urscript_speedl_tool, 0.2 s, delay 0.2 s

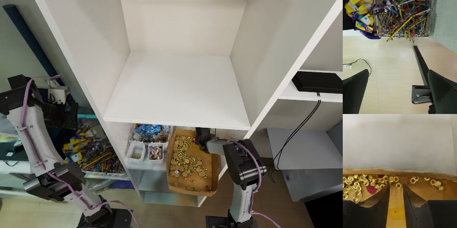R 193 866 527, 12 68 72, 99 0 -17, 19. L -423 548 395, 0 86 51, 100 3 -6, 87. Camera 899, 1 77 64, 100 -2 0

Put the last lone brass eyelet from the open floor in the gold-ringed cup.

speedl(in_tool([0.002, 0.009, 0.003, -0.06, 0.04, 0.04]), a=5) # right
rq_move(198) # right
speedl(in_tool([0.000, 0.000, 0.000, 0.00, 0.00, 0.00]), a=5) # left
rq_move(0) # left
